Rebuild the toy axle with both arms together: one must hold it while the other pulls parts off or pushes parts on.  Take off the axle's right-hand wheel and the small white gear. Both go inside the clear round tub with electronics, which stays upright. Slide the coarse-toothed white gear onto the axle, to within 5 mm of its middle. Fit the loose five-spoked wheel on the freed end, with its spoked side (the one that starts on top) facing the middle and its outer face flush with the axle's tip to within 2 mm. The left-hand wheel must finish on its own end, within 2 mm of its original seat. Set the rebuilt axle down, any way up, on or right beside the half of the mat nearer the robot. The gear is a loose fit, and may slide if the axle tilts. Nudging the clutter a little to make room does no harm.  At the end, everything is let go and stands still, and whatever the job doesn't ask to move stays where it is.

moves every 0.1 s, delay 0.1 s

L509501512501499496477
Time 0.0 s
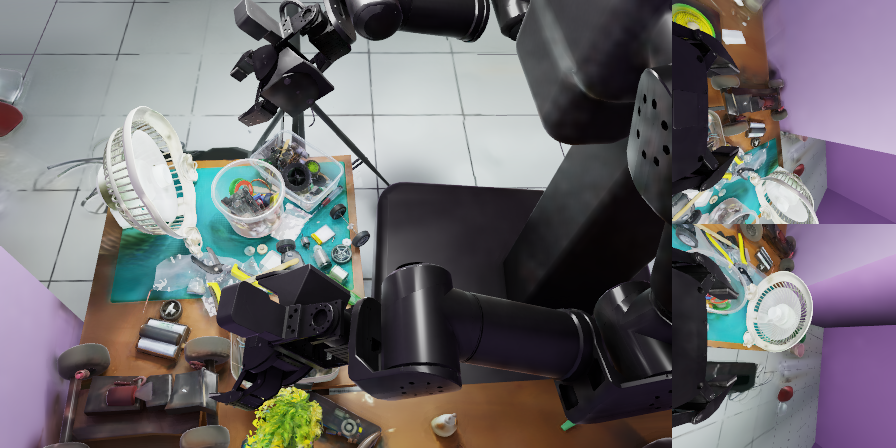C558 R452676419420559485480498598105e578640441 L457678303419559508511501599105e584642296

L517503525502499492477
L520502534502499490482
L514500523502499493495e497501502
L512498523502500494478e497500500
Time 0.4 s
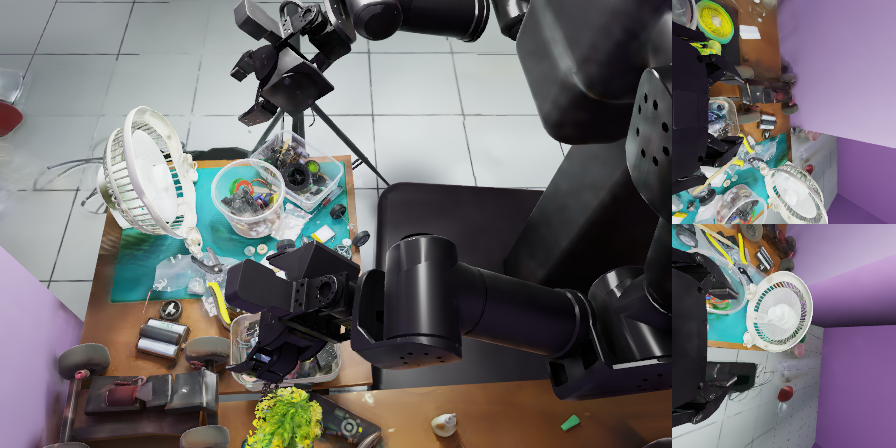C558 R452676419420559485480498598105e578640441 L464680312427567507508498600082e583643301

L517502524500500492478
L520501534502500491484
L513500523502500494500
L512501522501501495484e495501504
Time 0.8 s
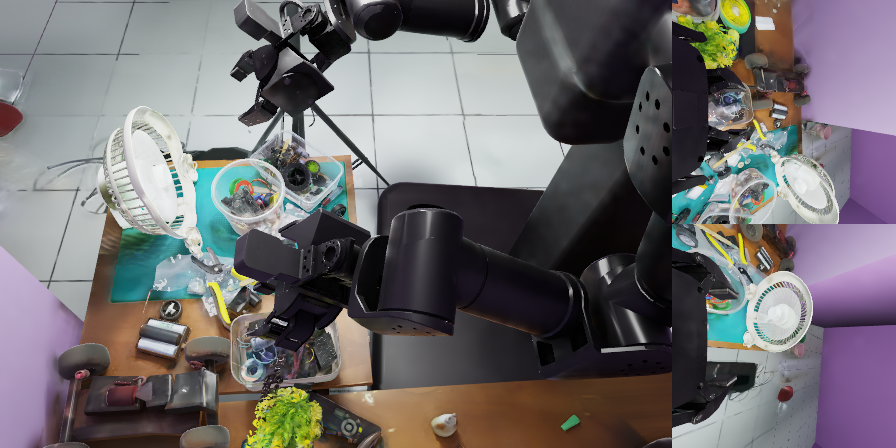C558 R452676419420559485480498598105e578640441 L471681321435575508507496600061e582643305

L517504526500502492485e493501505
L518505528500504491489
L516506528498506492489
L518508530497508492491
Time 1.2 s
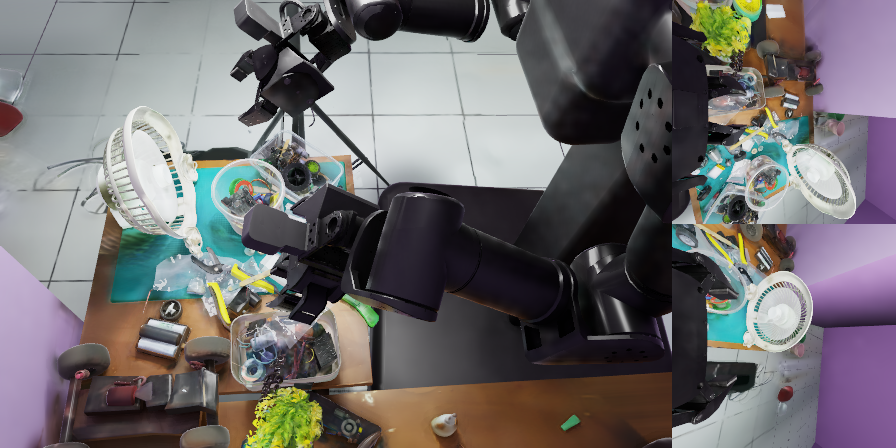C558 R452676419420559485480498598105e578640441 L478683331444582509510496599045e579644308

L513506523498507494494
L512510519497509495495
L515514522494513494500
L519516529493516492495e474497474
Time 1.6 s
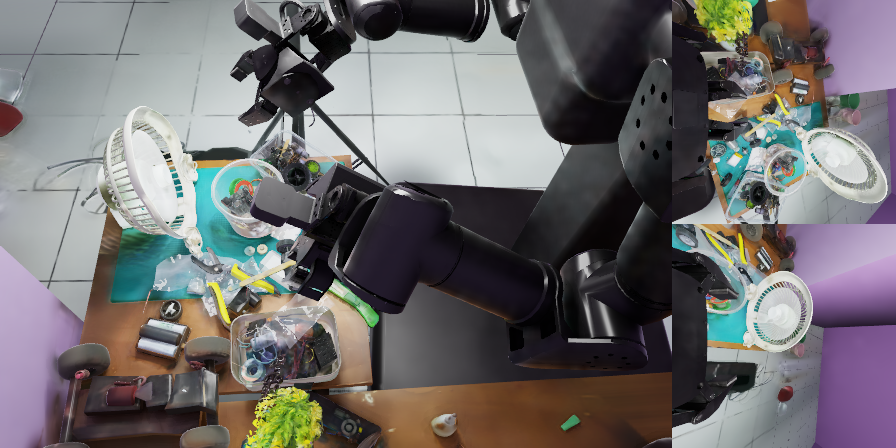C558 R452676419420559485480498598105e578640441 L484686341452587511522499598037e574644306

L518516527493517492500
L517516526494516492495
L518515528494516492500
L518516527493516492495
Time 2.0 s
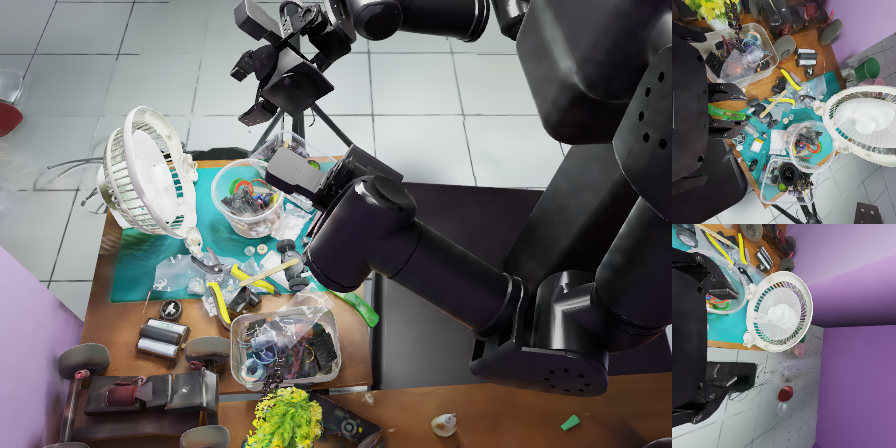C558 R452676419420559485480498598105e578640441 L492692352465593513543504590031e563642300

L518516526493517493500
L518516526493517493495e466491502
L518516525492516493500
L510510514495509496500
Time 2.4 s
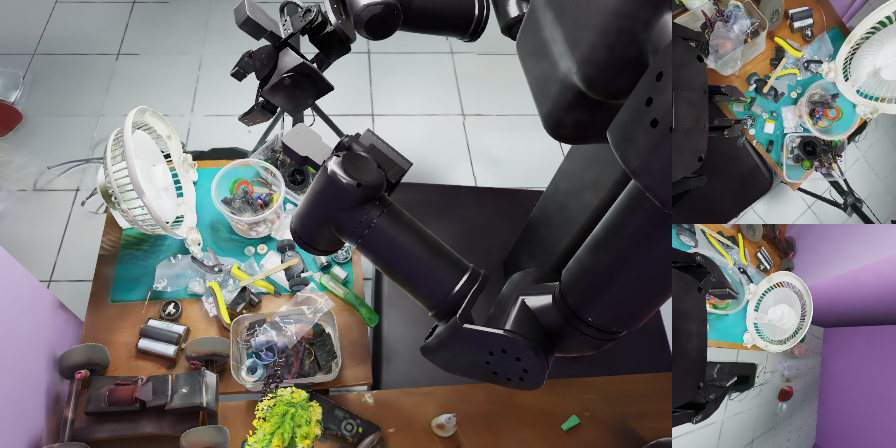C558 R452676419420559485480498598105e578640441 L499698363477597510563507577026e551639301

L510508514496509496500e479492504
L511509515496510495500e475490506
L510509515495510496500
L506506508497506497500
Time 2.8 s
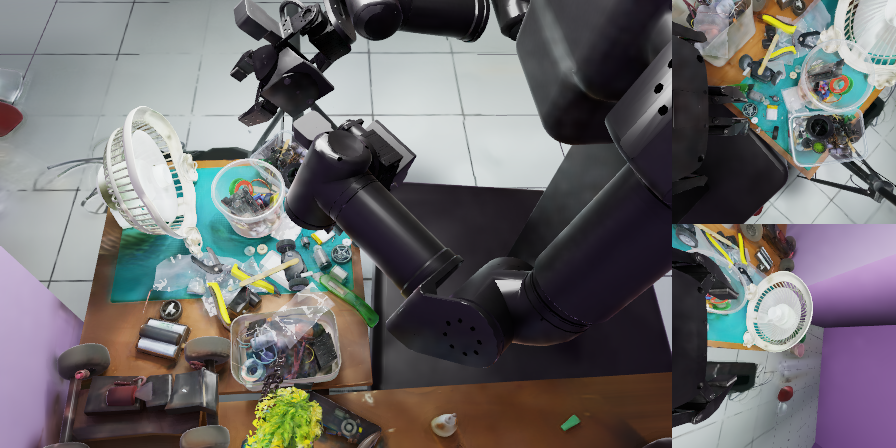C558 R452676419420559485480498598105e578640441 L504701370485599507574507567025e542636304

L506505507498505497494e485492501
L506505507498505498494e482490500
L505505507497505499500
L504504505498504498500
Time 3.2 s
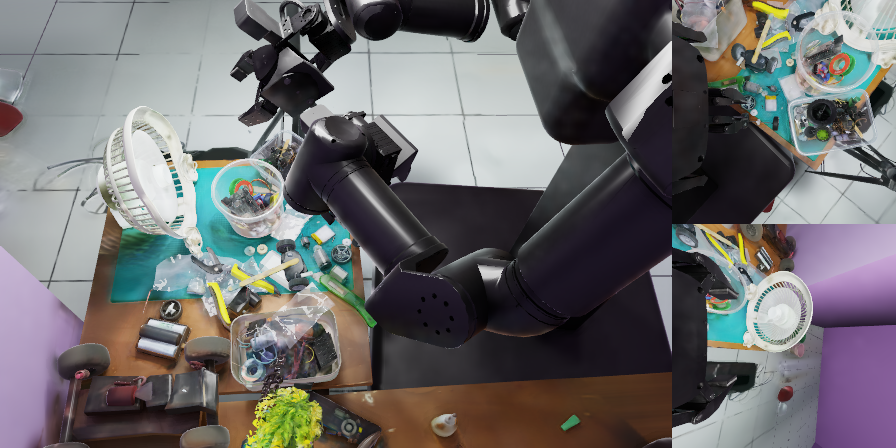C558 R452676419420559485480498598105e578640441 L506703373488599505579506562020e536633307

L504503506499504498500e486491502
L503503504498503499500e483489500
L503504503497504499500
L503505503498504498500
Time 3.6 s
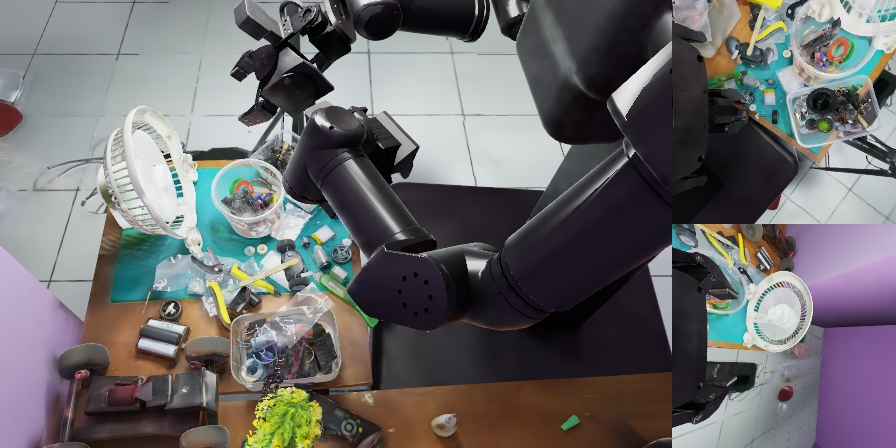C558 R452676419420559485480498598105e578640441 L508704376491600503582505558020e532631308

L502502503
Le494496498
Le495496497
L499500498
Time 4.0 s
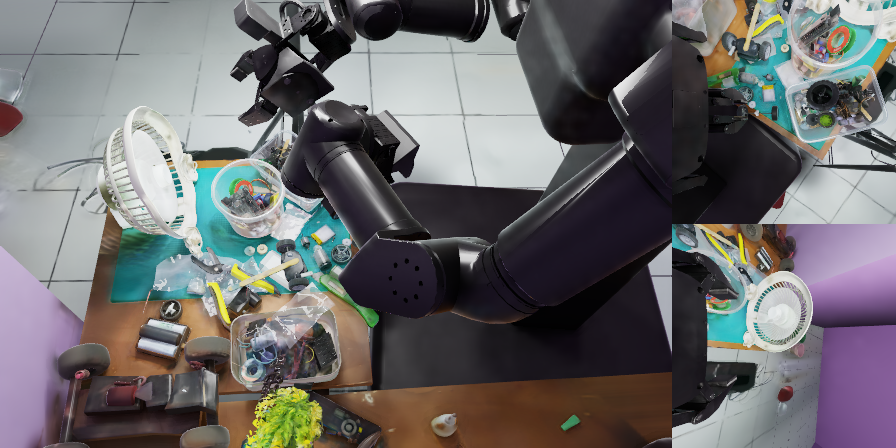C558 R452676419420559485480498598105e578640441 L509705377493600503583505555020e530629310

hold
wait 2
L502511502
L503522504
L503525503
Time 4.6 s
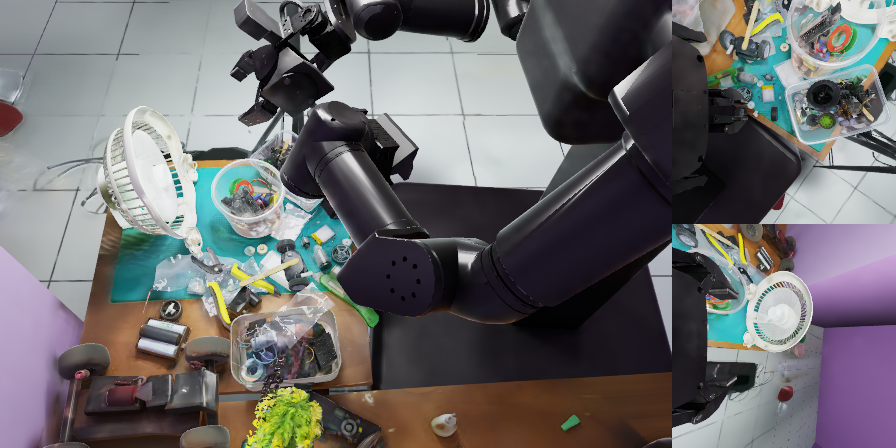C558 R452676419420559485480498598105e578640441 L509708377492600503583505555020e529629310

L502522501e491493502
L501513500e489491500
L497511497
L498513498
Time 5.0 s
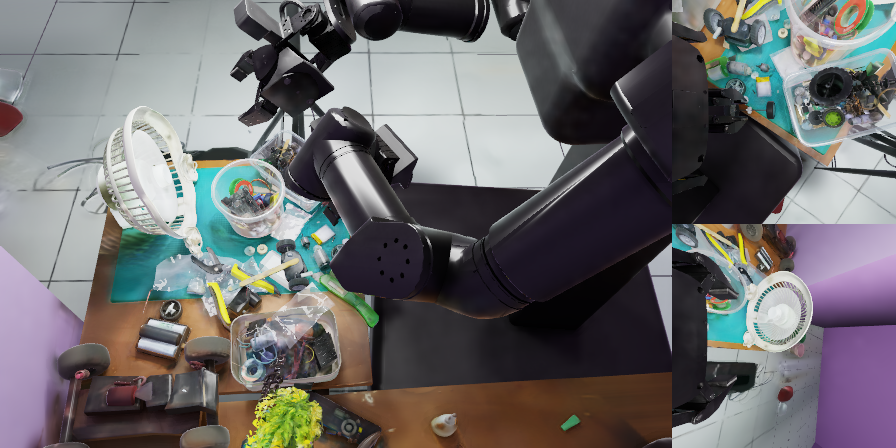C558 R452676419420559485480498598105e578640441 L509715378493600503583504555020e527627311

L499512499
L499506500
L499505499
L498506499
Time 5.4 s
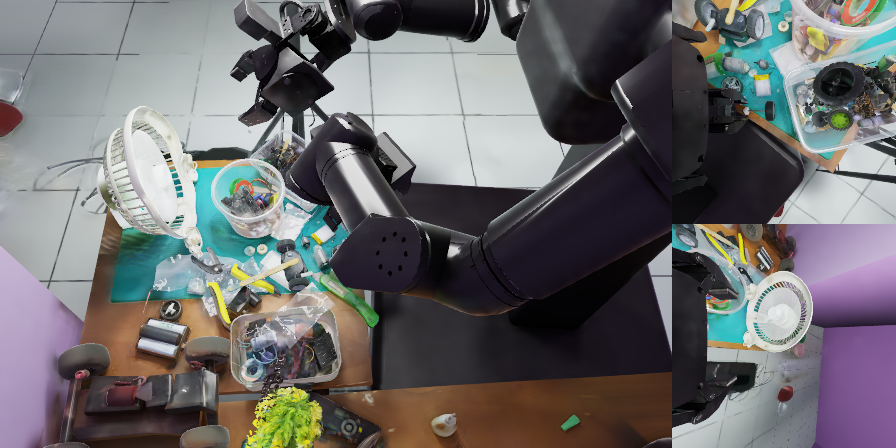C558 R452676419420559485480498598105e578640441 L509719378493600503583504555020e527627312

L499506499e495496501
L499503499e495496499
L500502497
L501501496500500501492
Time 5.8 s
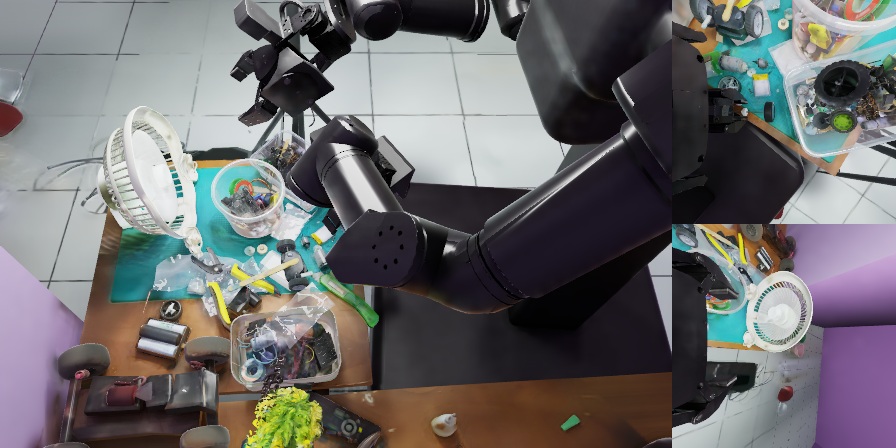C558 R452676419420559485480498598105e578640441 L509720377493600503583505555020e526626311

L501501495500500500492
L502501497500501500490
L501500499500501500494
hold
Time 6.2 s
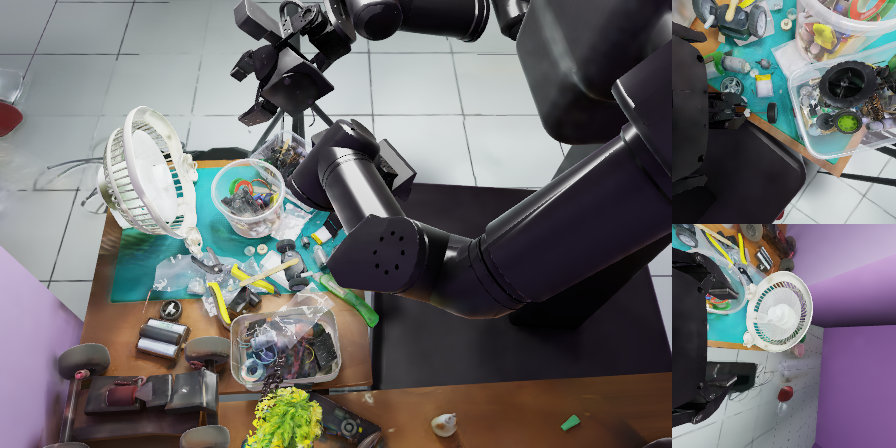C558 R452676419420559485480498598105e578640441 L509721376492600503583505555009e526626310

hold
hold
hold
L500500500500500500493
L500500500500500500493
